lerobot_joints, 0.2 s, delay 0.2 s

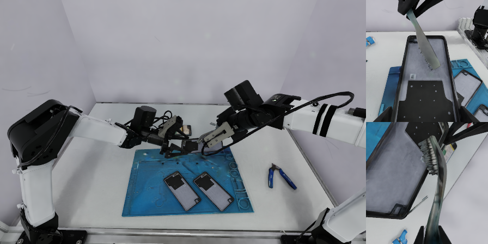R joints 44 88 75 -37 9 -92, 318 -126 211, 56 33 -76, 52 56 64, 15. L joints -39 112 63 22 51 21, 298 -2 140, -5 -95 -30, -100 5 1, 73. Camera -168 5 656, 76 1 -65, 2 -100 1
{"right_j1.pos": 44.5, "right_j2.pos": 87.9, "right_j3.pos": 75.4, "right_j4.pos": -36.9, "right_j5.pos": 8.8, "right_j6.pos": -92.0, "right_grip.pos": 16, "left_j1.pos": -38.7, "left_j2.pos": 112.0, "left_j3.pos": 63.1, "left_j4.pos": 21.5, "left_j5.pos": 51.3, "left_j6.pos": 21.3, "left_grip.pos": 78}

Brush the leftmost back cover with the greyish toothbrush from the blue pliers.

{"right_j1.pos": 47.1, "right_j2.pos": 90.8, "right_j3.pos": 77.1, "right_j4.pos": -32.8, "right_j5.pos": 13.1, "right_j6.pos": -88.1, "right_grip.pos": 0, "left_j1.pos": -38.7, "left_j2.pos": 112.0, "left_j3.pos": 63.1, "left_j4.pos": 21.6, "left_j5.pos": 51.6, "left_j6.pos": 21.3, "left_grip.pos": 66}
